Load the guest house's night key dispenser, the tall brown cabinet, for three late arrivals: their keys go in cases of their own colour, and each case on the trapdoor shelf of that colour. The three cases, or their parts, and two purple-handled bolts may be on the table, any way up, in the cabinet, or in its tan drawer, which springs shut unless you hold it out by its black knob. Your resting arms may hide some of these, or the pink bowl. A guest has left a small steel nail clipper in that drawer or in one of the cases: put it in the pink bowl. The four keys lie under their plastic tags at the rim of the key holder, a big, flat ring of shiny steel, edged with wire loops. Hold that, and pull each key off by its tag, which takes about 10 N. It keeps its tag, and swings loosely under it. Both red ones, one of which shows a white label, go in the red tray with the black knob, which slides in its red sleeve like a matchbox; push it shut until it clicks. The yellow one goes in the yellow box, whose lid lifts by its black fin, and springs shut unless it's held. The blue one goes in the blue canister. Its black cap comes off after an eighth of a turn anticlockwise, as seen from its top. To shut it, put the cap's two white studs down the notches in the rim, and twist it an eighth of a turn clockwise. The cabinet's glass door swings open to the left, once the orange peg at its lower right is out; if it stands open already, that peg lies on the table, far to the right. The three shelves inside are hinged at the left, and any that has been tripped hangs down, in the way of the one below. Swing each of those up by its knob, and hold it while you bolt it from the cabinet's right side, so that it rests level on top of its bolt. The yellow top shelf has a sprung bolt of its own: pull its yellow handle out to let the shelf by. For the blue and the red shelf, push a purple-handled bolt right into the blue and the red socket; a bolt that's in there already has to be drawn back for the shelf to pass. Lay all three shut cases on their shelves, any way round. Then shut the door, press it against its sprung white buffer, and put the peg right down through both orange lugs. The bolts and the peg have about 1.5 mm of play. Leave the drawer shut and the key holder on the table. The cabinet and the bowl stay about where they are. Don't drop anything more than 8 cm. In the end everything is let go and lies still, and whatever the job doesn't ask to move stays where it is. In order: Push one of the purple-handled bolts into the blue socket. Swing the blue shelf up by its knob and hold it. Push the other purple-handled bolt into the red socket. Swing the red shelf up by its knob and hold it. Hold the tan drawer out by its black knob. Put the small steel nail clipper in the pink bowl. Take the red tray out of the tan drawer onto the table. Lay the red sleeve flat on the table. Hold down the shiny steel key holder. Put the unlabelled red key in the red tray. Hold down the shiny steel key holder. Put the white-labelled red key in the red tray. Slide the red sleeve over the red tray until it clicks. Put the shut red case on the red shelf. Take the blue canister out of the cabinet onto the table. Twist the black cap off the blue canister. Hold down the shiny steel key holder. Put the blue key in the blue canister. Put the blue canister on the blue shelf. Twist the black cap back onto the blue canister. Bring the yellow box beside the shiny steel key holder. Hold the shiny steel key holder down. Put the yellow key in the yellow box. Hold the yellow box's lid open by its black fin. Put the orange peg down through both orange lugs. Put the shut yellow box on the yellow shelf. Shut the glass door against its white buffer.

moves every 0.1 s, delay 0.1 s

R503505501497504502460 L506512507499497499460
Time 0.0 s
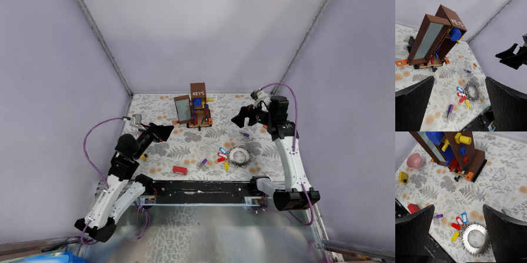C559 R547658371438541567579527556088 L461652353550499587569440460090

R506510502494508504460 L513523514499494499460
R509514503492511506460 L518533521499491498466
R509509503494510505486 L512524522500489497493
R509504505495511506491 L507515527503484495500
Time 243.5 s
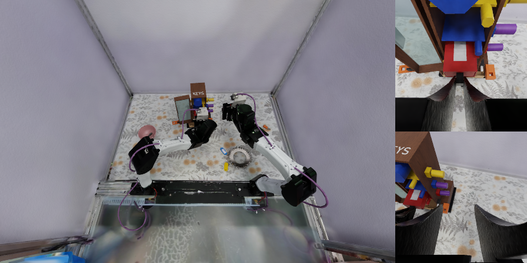C559 R536664390477521595597500523058 L498695391488524597599504511012

L505498514500504498490
L504498515501503498490
L504498515501504498490
L503498515501504498490
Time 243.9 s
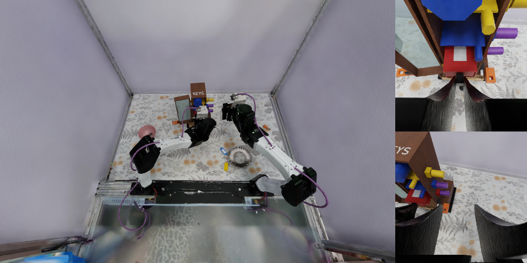C559 R536664390477521595597500523058 L498695394489524597599503511012

L504497514500504498490
L504497514501504498490
L505497514501504498490
L504499514500504498490
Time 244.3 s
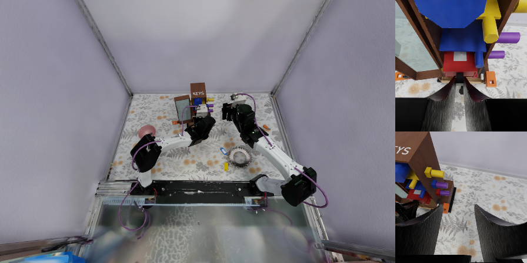C559 R536664390477521595597500523058 L497695397489523597599503511012

L503499515500504498490
L503498516500504498490
L503497513501504498490
L503499512501504498490
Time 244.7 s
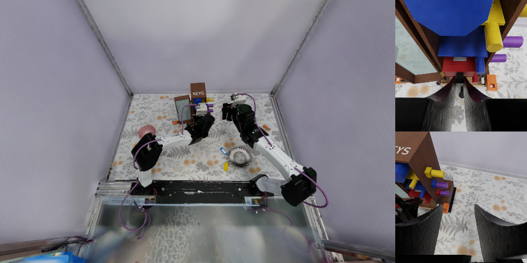C559 R536664390477521595597500523058 L497696399489524596599503511012

L504501511501504498490
L503502511500504498490
L503504512500504498490
L503504513500505498490
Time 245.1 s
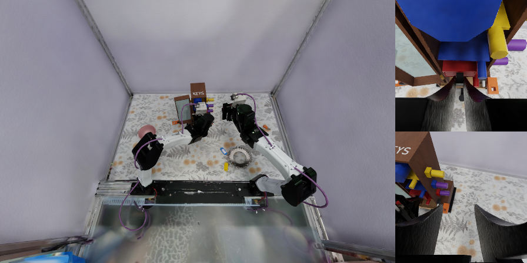C559 R536664390477521595597500523058 L497696401488524596599502511012

L504503512501505498490
L504503509500505499490
L504503507500505499490
L504503505499505500490
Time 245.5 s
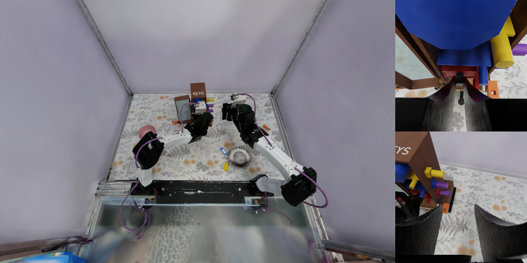C559 R536664390477521595597500523058 L496696403489523597599501511012

L504503505499504500490
L503503505499504500490
L503503505499504500490
L503503505499504500490
L503503504499504500490
L503503505499504500490
L503503505499504500490
L503503505499504500490
L503503504499504500490
L503503504499504500490
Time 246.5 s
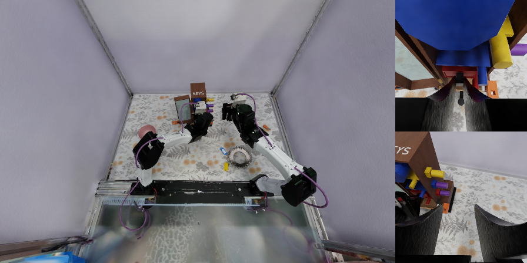C559 R536664390477521595597500523058 L497696403490523597599501511012

L503503504500504500490
L503503504500503500490
L503503503500503500490
L502503503499503500490
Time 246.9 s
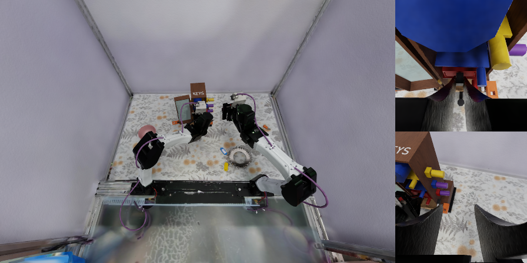C559 R536664390477521595597500523058 L497696404490523597600501510012

L502503503
L502503503
L502503503
L502503503
L502503503
L501503502
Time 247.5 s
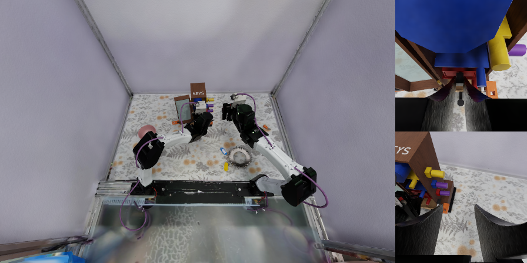C559 R536664390477521595597500523058 L497696404491523597600501509012

L501503501
L501503500
L501503499
L501503499
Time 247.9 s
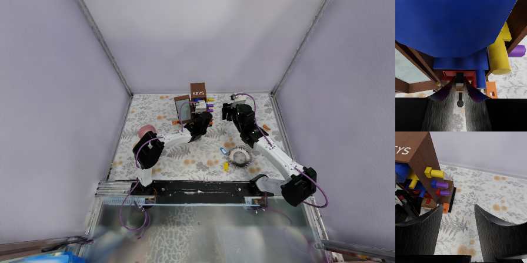C559 R536664390477521595597500523058 L497696405492523597600500508012

L501503499500501500514
L500503499500501500509
L500503499500501500508
L502503499
L502504498
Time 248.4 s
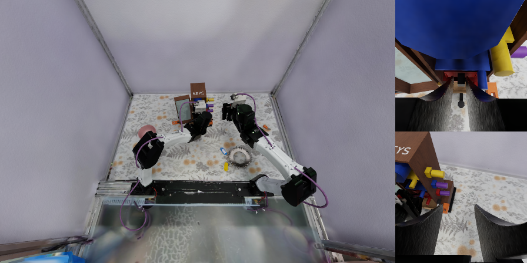C559 R536664390477521595597500523058 L497696405492523597600501509020

L502503498
L502503498
L502503498
L502504486
L503504474499501500500
L503504465
L502500459
L498493458
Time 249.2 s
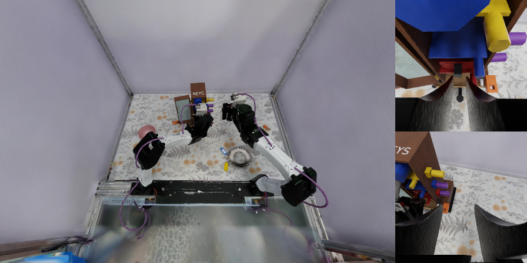C559 R536664390477521595597500523058 L499700400494525597600502506020

L494489460501497498500
L488489468502504501540
L482490476503510505540
L480490481505517508537
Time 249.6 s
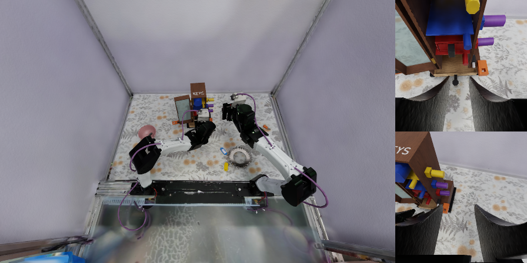C559 R536664390477521595597500523058 L501698390499525597600501501046

L486485485506522508511
L491483486507525508507
L494482485507526509500
L496484484507528509500
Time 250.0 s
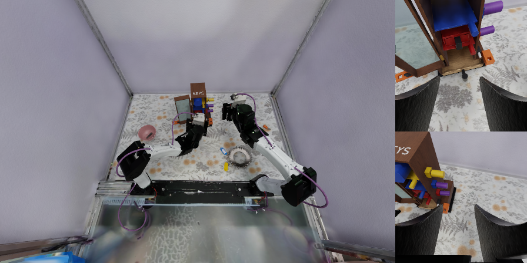C559 R536664390477521595597500523058 L496697386516522596598510482069

L496486484506528510500
L495489483506529510500
L495492483505529511500
L495495481505530511500
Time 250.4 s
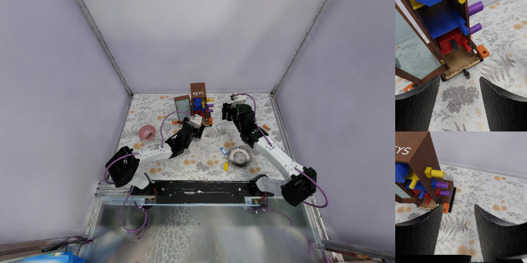C559 R536664390477521595597500523058 L493694383537521591589519459069

L496495481505530511500
L495498480504531512500
L495501479504531512500
L496499479504531512500
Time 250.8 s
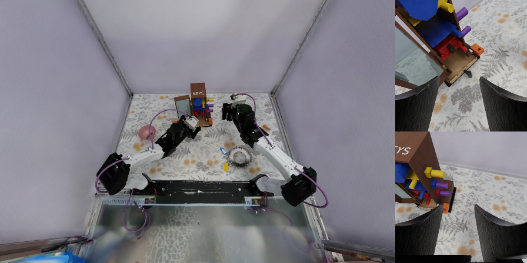C559 R536664390477521595597500523058 L491689381557519580575529440069

L497496479505531512500
R485500500500502501500 L497498479504530512500
R470500500501504501500 L497499479503529511500
R464500501501505501500 L499497481503525509500
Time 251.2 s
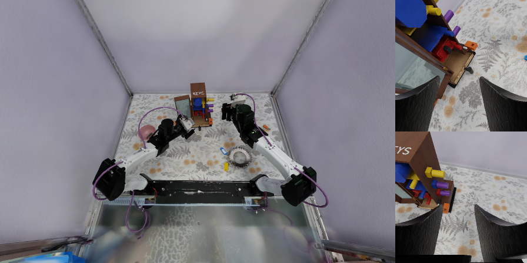C559 R534664390477521595597500523058 L487689378573523564554538425069

R463501503501507502500 L499498483503524508500
R468499504501510502500 L497500484503524508500
R472496504502511503500 L496502486502522507500
R469497503501511503500 L494506488502523508500
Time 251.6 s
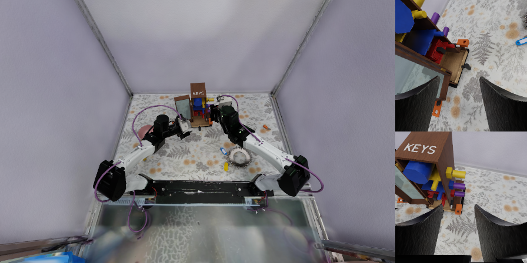C559 R519666389479522595598499522058 L485688377582528550535544417069

R469500502500511502500 L494511489501524508500
R473500503500511501500 L493513489500522508500
R474503502500510501500 L492515489499522507500
R479506502499510500500 L493514488499521507500
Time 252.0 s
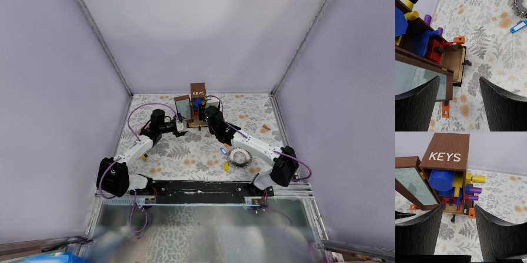C559 R506665390484520597599501516058 L482690377588532536518548414069

R482506502499509499500 L493513489499520506500
R485506502498508499500 L493513488499518505500
R494506501498507498500 L497510485498514503500
R500506504498506498500 L496511486497513502500
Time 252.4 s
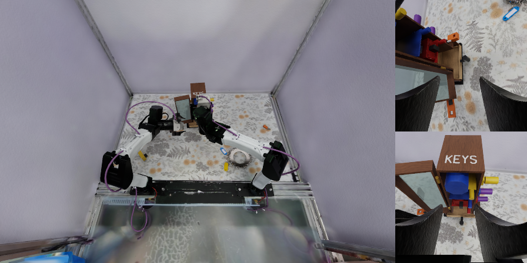C559 R498665390489520597599502511058 L479693379590537524502551414069

R504506507498505498500 L496510488497512502500
R503506509498504498500 L495510491497512502500
R502507510498503497500 L495510491497511502500
R502508509498503497500 L496509488496511501500
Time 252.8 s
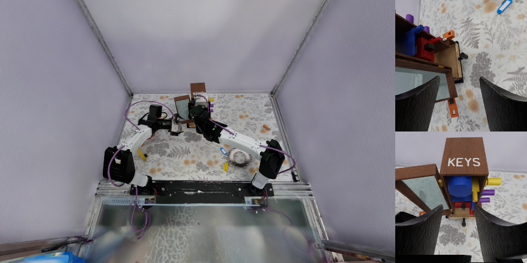C559 R496665391491519598600503509058 L477695379590540517493552415069

R504508510498503497500 L496508488496510501500
R505507511498503497500 L496507488496510500500
R506507509498503497500 L497505487495508500500
R506507507498503497500 L499503486495507499500
